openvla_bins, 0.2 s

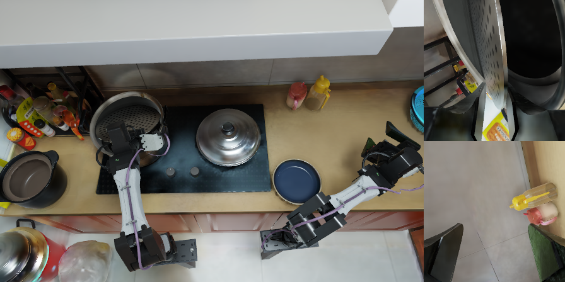R 576 -26 951, 47 -62 63, -26 59 76, 86. L -318 -13 1020, -11 -35 93, 17 92 36, 25. Camera 1152, -5 -45 -89

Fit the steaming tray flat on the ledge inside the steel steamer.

128 128 128 128 128 128 255 129 133 131 105 132 124 74
